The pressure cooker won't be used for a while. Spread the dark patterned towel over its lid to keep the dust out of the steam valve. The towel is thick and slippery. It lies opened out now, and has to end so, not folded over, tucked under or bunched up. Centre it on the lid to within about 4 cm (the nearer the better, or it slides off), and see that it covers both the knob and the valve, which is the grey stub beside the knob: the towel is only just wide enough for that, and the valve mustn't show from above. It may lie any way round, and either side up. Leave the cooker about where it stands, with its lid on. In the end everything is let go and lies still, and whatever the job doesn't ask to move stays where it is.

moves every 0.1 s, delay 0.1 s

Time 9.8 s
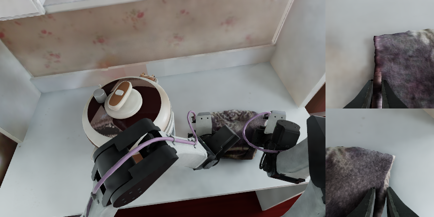C554 R580669343520554582597499477012 L519669342497562579600501503009

R495505497497498501490 L497499502
R495505496497498501490 L497499501
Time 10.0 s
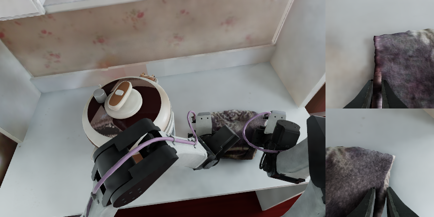C554 R580669343520554582597499477012 L519669342497562579600501503009

R495505496497498501490 L497499501
R495505497497498501490 L497499501
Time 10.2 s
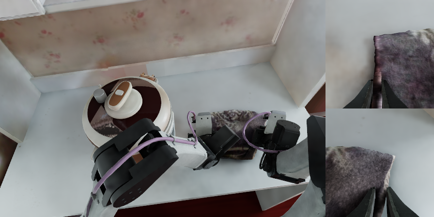C554 R580669343520554582597499477012 L519669342498562579600500503009

R495505497498498501490 L498499501
R495505497497498501490 L498499501
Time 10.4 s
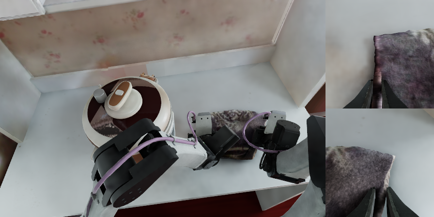C554 R580669343520554581597499477012 L519669342498562579600500503009

R495505497497498501490 L498499501
R495505497497498501490 L498500501
R495505497497498501490 L498500501
R495505497498498501490 L498500501
R495505497497498501490 L498499501
R496501497499506500490 L498496501
R497498496499514500490 L498493501
R497493496499521501490 L499487501501499499492
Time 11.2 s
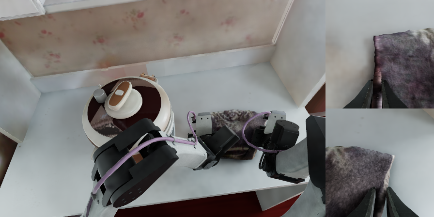C554 R580669343525555580596498472011 L519669342498562579600500503009

R498488496500524503490 L499482501501499498492
R497483497500518507491 L501478501500499494492
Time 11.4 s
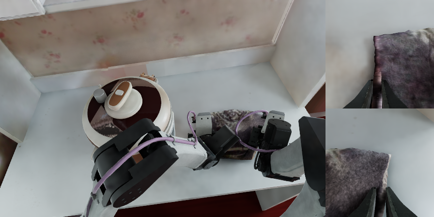C554 R580669342532556577593497464010 L519669342498562579600501502009

R497478500502512511492 L505474502501499489492
R494475503504507514492 L509470504502498484492
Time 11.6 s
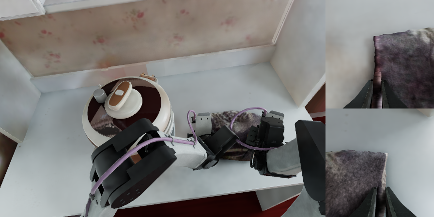C554 R579669340537559572590498456009 L518669341497563577600503501009

R492471509506504515492 L512466506503498480492
R490465513509502515492 L515460508504497478492
